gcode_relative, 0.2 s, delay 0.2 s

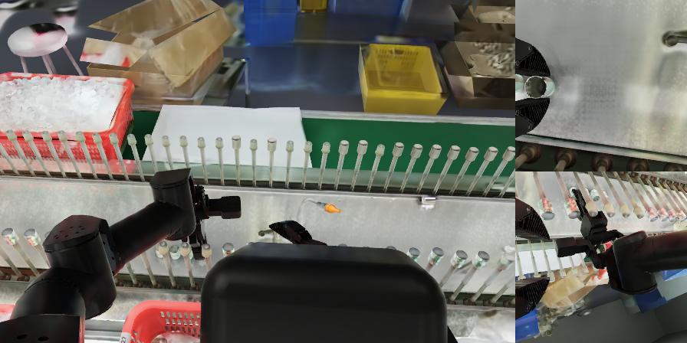R 381 23 389, 72 60 -36, 52 -12 84, 44. L 525 213 88, 1 -9 -100, -99 -14 0, 25. Camera -48 37 1063, 67 3 -75, 5 -100 0

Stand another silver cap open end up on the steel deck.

T1 G91 G1 X0.0 Y0.0 Z0.0 A0.0 B0.0 C0.0 S44.1
T2 G91 G1 X0.0 Y0.0 Z0.0 A0.0 B0.0 C0.0 S36.1
